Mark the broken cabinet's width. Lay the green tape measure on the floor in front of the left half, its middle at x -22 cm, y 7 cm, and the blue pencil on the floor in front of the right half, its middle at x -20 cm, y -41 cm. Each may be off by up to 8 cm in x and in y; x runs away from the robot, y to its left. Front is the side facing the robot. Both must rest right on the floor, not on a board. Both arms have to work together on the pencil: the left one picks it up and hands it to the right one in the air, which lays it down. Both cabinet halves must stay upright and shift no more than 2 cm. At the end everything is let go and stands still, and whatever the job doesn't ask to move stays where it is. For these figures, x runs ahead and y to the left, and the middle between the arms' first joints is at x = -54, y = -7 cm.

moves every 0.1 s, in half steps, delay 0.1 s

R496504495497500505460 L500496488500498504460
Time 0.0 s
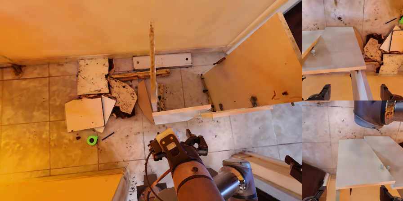C581 R621629228495587549400499491087 L523633245496589546400499492087

R491508492493500510460 L500490478497498508460
R488512490490500515460 L502486468497496512460
R485514486488498518490 L502482461496496517490
R485514486488498518467 L501480458496496517469
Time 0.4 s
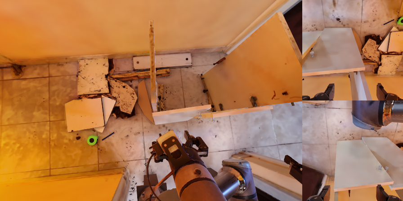C581 R620630227492588547400496491071 L523633243493589545400496491069

R484516485488498518481 L502478456495496518483
R482516484485498519500 L501478455495496518500
R482516484485498519500 L501478455495494518500
R482516484485498519500 L501478455495494518500
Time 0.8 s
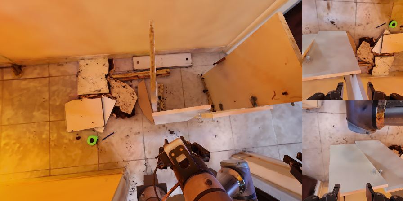C581 R618632225485589542401487491046 L523630238485589543401489490046

R484514485486500517500 L501480458496494517500
R483516486484500518500 L499480457496496517500
R481516485484498518500 L499480457496496517500
R481516485481498519500 L499480454495496518500
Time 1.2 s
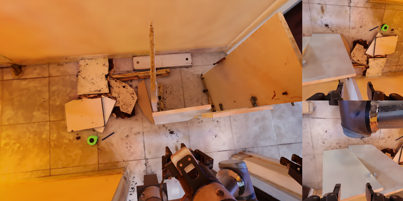C581 R616634223478590537402479492045 L523628233478589541402481488045

R479518484481498519500 L499482454495496518500
R483514486483498515500 L499484461496496517500
R480516487481498514500 L497486460496496517500
R480518487479498515500 L496486459494494517500
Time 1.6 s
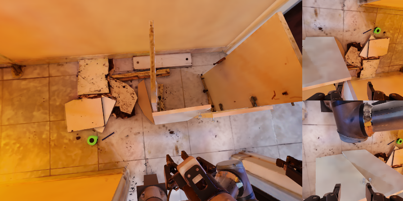C581 R613636221471591530404472493045 L523626227471588538404474487045

R475520486476498515500 L495486456491494521500
R475520486477498514500 L495488456491494521500
R474522485475498513500 L494490458490494522500
R472524484475498510500 L492492461489494524500
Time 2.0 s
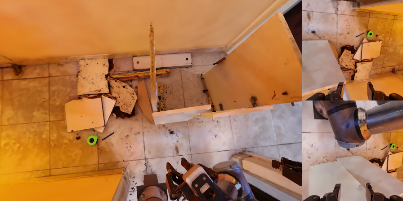C581 R611638220465591521406465495045 L523625222463586535407466485045

R471526486473498509500 L491494463488494523500
R471526486474498507500 L490494465488494523500
R479520489481500504500 L491496473491494518500
R480520490482500502500 L492498478491494518500
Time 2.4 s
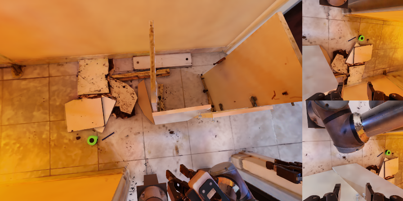C581 R607641218461592511408461498045 L521624217454584530411457485045

R481518492486500500500 L492500483490494515500
R483518494486500500500 L491502485490496515500
R483518494487500499500 L492502487490496515500
R483516494487500499500 L490502489490496515500
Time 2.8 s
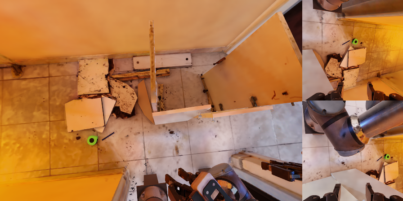C581 R605643217461592505408461501045 L520624215448582525414451485045

R484516495488500500500 L492502490491496513500
R486514496488500500500 L492502490492496512500
R489514495490500501500 L493502493492496512500
R489512495491502499500 L493502493493498510500
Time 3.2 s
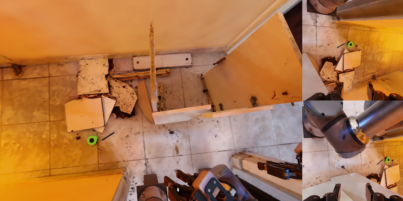C581 R603645216461592500408461503045 L519625214443580521418445485045

R491512496491502499500 L493502496493498510500
R491510496494502498500 L493504496496498509500
R492510497494500498500 L494504498496498509500
R492508497 L494502498497498508500
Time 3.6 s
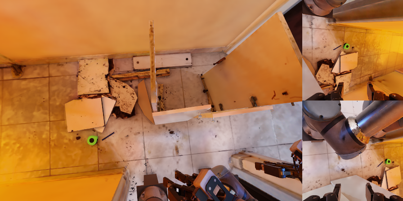C581 R602646215462592498408462505045 L519625213440578519420442486045

R494508498494500498500 L496504500496498507500
R494508498 L497504498496498507500
R494508498 L497504498496500507500
R494508498496500500500 L497504498497500505500
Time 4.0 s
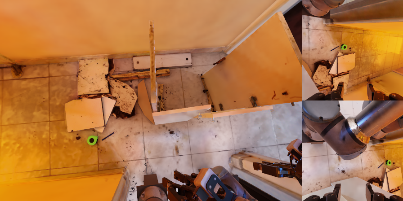C581 R601647215462593495407463506045 L518626213437576517422439486045

R494506498 L497502498497500505500
R494506498494500501500 L497502498
R494506498 L497504498497498505500
R495508497494500501500 L497504498497498505500
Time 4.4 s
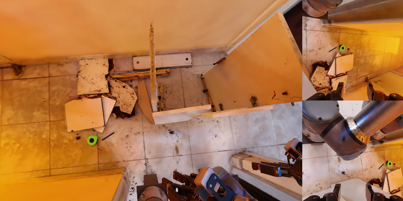C581 R600647215463593494407463506045 L518626212436575516423437487045

R495508497 L496504500497498505500
R495508497496500500500 L496504500497498505500
R497506498 L496502500
R497504501
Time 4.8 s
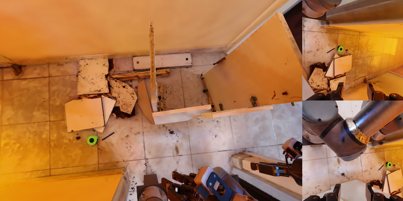C581 R599648214462592492407463507045 L517626212434574515425435487045

hold
hold
hold
hold
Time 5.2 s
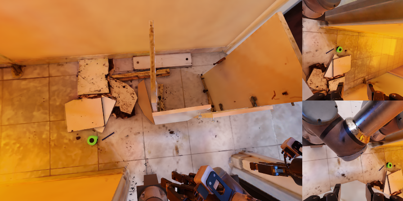C581 R599648214463592492407463507045 L517626212433573514426435487045

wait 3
R492508497493502500500 L494508498496500509500
R484518495487504501500 L487516499492500519500
R477526492481504500500 L479522499487500527500
R479524491483504501500 L482522498488500526500
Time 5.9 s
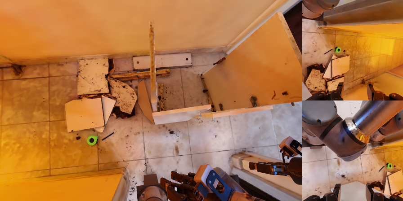C581 R598649214462592490407463509045 L516627212431571513428432488045

R477526492483504501500 L478524500488500530500
R477528492482506502500 L476526504488502533500
R475530491480506501500 L472530506488502537500
R478526493483506504500 L477526506489502531500
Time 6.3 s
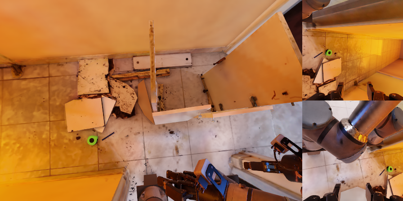C581 R595653213462591483408464513045 L513630212423563509437423492045

R478526493483506504500 L476526508491504532500
R480526494483506504500 L475528510492506531500
R478528493483506504500 L474530511493508533500
R480524494486506503500 L476526511493508529500
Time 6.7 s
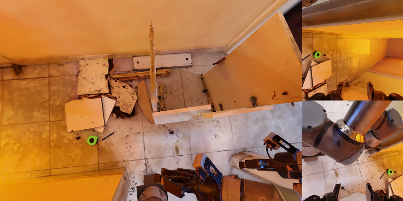C581 R593656212460589478409463518045 L510633213415552508448415496045

R480524494486506503500 L475528513495510530500
R480524494486506503500 L474528514497512531500
R480524494485508505500 L472530518497514534500
R482522495488506504500 L475528517498514529500
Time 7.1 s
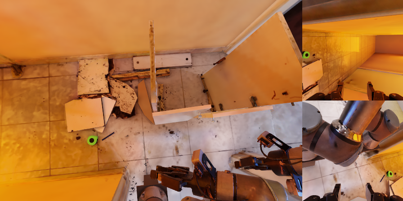C581 R590659212458587473410464523045 L507637214409541510459409500045

R482522495488508504500 L475528517499516531500
R480522494488506504500 L474528519501518532500
R480524494488508504500 L474530519503518535500
R484520495489506502500 L477524516503516528500
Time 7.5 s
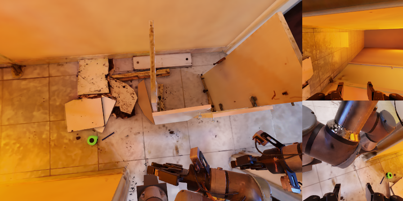C581 R588662211456585470411463527045 L504640217406529516472404503045

R484518495489506502500 L477526516506516528500
R484518495489506502500 L479526517508516529500
R482520495488506504500 L478528519509518530500
R483518496491506503500 L481526519510516525500
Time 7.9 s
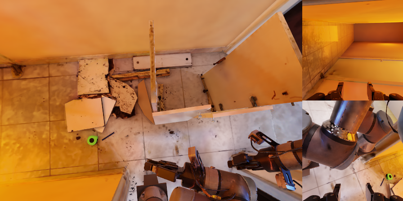C581 R586664210454583467412464531045 L501643219404516523484401502045

R483518496491506503500 L481530519513516525500
R483518496491508503500 L481532519515518521500
R483518496488508504500 L480534520517518521500
R482520495488508504500 L480534520517520521500
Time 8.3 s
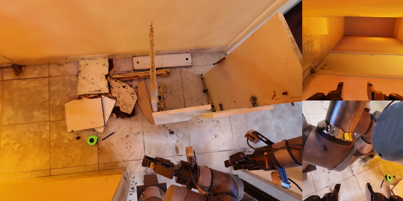C581 R584666210452580465414464535045 L499647221405504530495400498045

R486514496491506503500 L485526516514516516500
R486516496491506503500 L486530517511516512500
R485516497491506503500 L485532519511518509500
R483518496490508505500 L484536521512520508500
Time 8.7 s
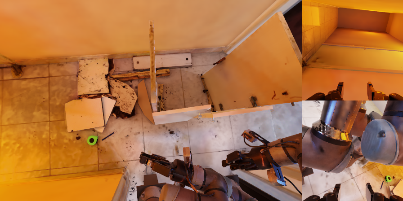C581 R583668209450578463415464539045 L497650223407495537502400492045

R485516497490506505500 L485534519510518507500
R485518497490508505500 L486536517508520503500
R485518497490508505500 L486538517504520500500
R483518496488508507500 L486540517504520498500
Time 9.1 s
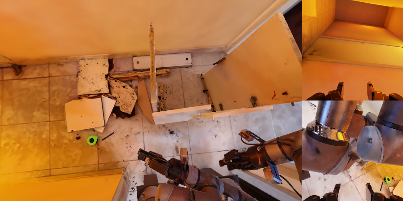C581 R581671209447575461417465543045 L495654226411491544504401487045

R483520496488508507500 L484542518502522497500
R485516497490508508500 L487538516502518497500
R485518497489508510500 L487540513500518493500
R482518498486510510500 L488542511499516490500
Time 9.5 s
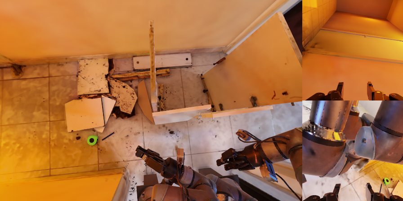C581 R579673209444572459420464548045 L493659228414491551502401486045

R481518500484512514500 L489544510499516487500
R479518499481512514500 L489546510498516484500
R482516498484510514500 L492540509500514486500
R481516500484512514500 L493542507497510486500
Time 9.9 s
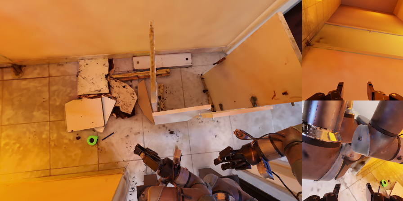C581 R577675209439567457423464553045 L492664229418495557497401487045

R481516500484512514500 L493542507497508486500
R478516500483514515500 L494546506494506487500
R478516500482514517500 L492548505493506486500
R481514500484512514500 L494542506494506487500
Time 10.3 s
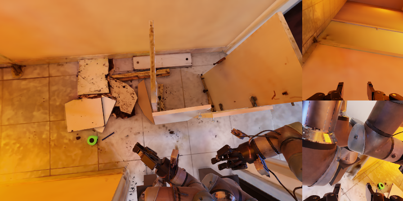C581 R575677208433560456428463559045 L491669230420500560491401488045

R483514501484512514500 L493544503493504488500
R482514502484512514500 L493544503493502488500
R482516502483512515500 L493548503490500489500
R479516503483512515500 L493550503490500489500
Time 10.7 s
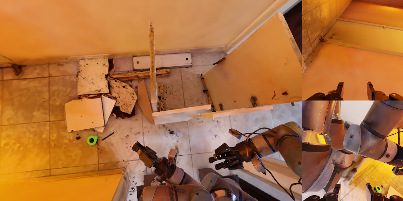C581 R572679209428553456434463565045 L490674231421506561485401491045

R482514502485512516500 L495546504490500489500
R481514504486512515500 L495546504489498491500
R482514505486512515500 L494546501489498491500
R482514505486512515500 L494548501488496492500
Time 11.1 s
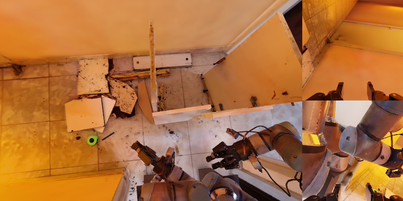C581 R570681209423546456439464570045 L489680231422511561482402495045

R482514505486512515500 L493548503488496492500
R482516505483512515500 L493548503488496492500
R487512506487510513500 L494538501492496495500
R487512506488508511500 L494538501492496495500
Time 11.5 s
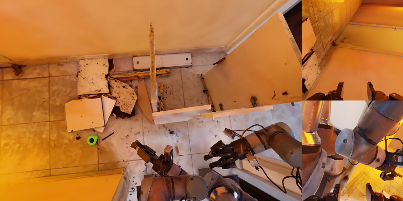C581 R568683209418538458445465576045 L489686231421518559478402500045

R488512507488508511500 L494540501491496496500
R488512507488508511500 L493542500489496495500
R488514507488508511500 L492546502488496497500
R488514507487508513500 L492546502486494496500
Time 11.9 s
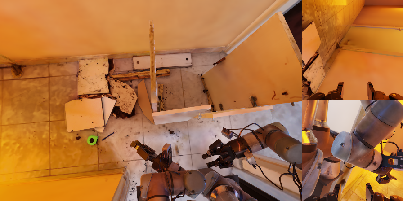C581 R566684210415531459449466579045 L488691231421522557476403504045

R488514507487508513500 L492548502486494496500
R491512506491508511500 L494538501491496496500
R491512506491506511500 L493540500491496496500
R493512507492506509500 L493540500489496498500
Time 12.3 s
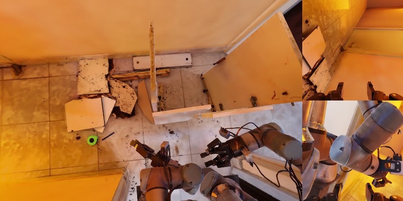C581 R565686211412525460453468582045 L487697231420526554475404509045

R493514507492506509500 L492544502489494498500
R493514507490506508500 L492546502488494497500
R493514507489506510500 L490546501488494497500
R493514507489506510500 L490548501488494497500
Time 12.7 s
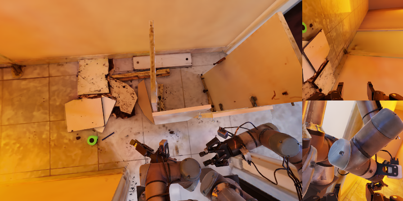C581 R564688212410520461456469585045 L486702231419529551473404513045

R492514509489506510500 L490548501487494499500
R495512508492506509500 L490540501489496498500
R496512507493506507500 L490540501489496498500
R497512508493504507500 L490540501489496498500
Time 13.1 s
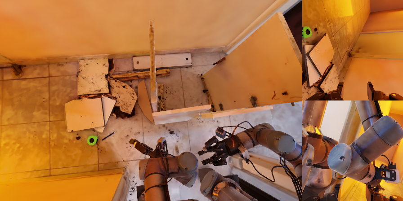C581 R563689212409515462459472587045 L485708231418533548472406517045

R497514508493504507500 L489542502488496497500
R497514508493504507500 L487544501488496497500
R497516508493504507500 L487546501488496497500
R497516508493504507500 L487548501486496496500
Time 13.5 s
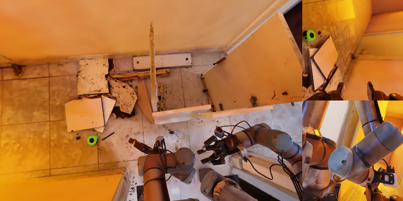C581 R563691213408511463462473588045 L484713231418536545471407522045

R497516508493504507500 L487548501486496496500
R498512506494504506500 L490540501489498498500
R498512506494504506500 L487540501488498497500
R501512506495504504500 L487540501489498495500
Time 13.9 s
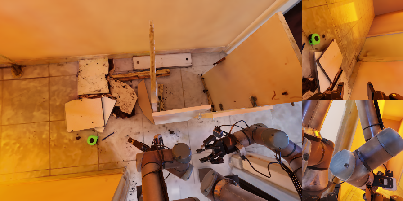C581 R563693214407507464464475590045 L482718231418540541469409526045

R501514506495504504500 L484542502489498495500
R501514506495504504500 L484544502487498494500
R500514507493504503500 L484546502487500494500
R500514507493504503500 L484546502487500494500
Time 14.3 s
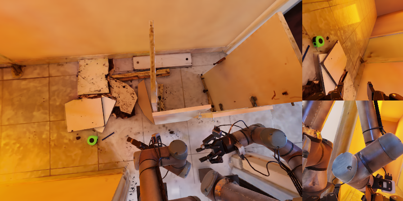C581 R563694214406505466466476591045 L481723231419543539467411531045

R500516507492504505500 L484548502487500494500
R501512506495504504500 L487540501489500495500
R501514506495504504500 L484538502489500495500
R501514506496504502500 L483538501490500493500
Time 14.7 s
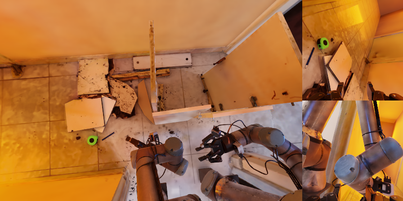C581 R563696215406503467467478592045 L479729231420547536465413535045

R501514506 L482540502488502492500
R501516506496504502500 L480544501488502492500
R500516504496504502500 L479544503487502491500
R500516504494504501500 L479546503487502491500
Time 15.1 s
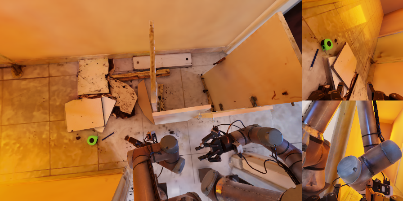C581 R563698216405501468469479593045 L477734231421551534463416540045

R500516504494504501500 L479546503487502491500
R500512504 L482536502489502491500
R500514504 L482536502489502491500
R500514504 L480536501489502491500
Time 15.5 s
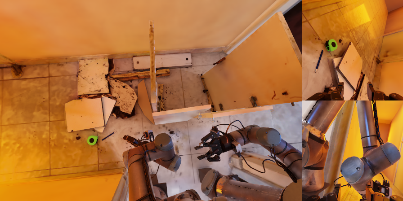C581 R563700216405500469470481593045 L474739231423556532460420545045

R500516504497502501500 L480540501488504490500
R498516506 L477542502488504490500
R498518506496502500500 L477544502487504487500
R498518506 L477544502487504487500
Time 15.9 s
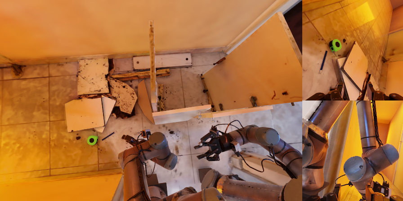C581 R562701216405500470471482594045 L472743231426561530458424549045

R498516503 L479538503489504488500
R498516503 L479538503489504488500
R495518504498502499500 L479538503486504489500
R495518504498502496500 L476540504486504489500
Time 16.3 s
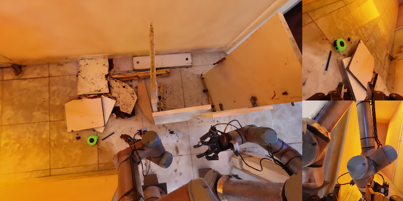C581 R562703217404499471471483594045 L470748232430566528455429554045

R495520504 L476542504484504487500
R493520503 L475544503485504486500
R493520503 L475542503485504486500
R493522503498502496500 L475542503485504486500
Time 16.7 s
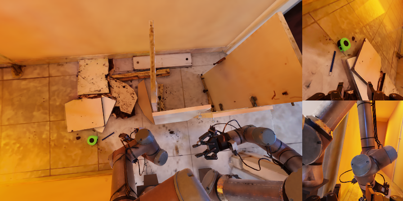C581 R562706217404500471471484595045 L467753232434571525452435559045

R493522503 L476542504485504486500
R492524505 L476542504485504486500
R492524505499500494500 L475544505484506485500
R492524505 L473544504484506485500
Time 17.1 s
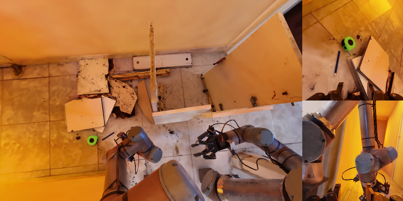C581 R561708218404501472472485595045 L464758232439576521449442563045

R493520503 L478536505487504487500
R493522503500502496500 L478536505485504486500
R492524502 L478536505485504486500
R491526503499502494500 L476538504484504485500
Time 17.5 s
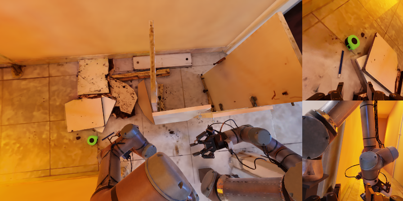C581 R560711218404503472472486595045 L461763233444581518447449568045

R491528503499502494500 L476542504484506485500
R491528503499502494500 L475542503482506484500
R491530503502502494500 L473544504482506484500
R490530505502502494500 L473544504481506485500
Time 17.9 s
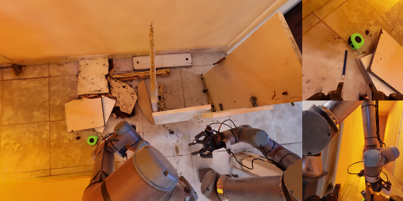C581 R559714218404505472472487595045 L458768233450585513446457572045

R490532505502502494500 L475544505481506485500
R490532505502502494500 L475542505481504485500
R490532505502502494500 L475542505481504485500
R490534505502504494500 L477542506481504485500
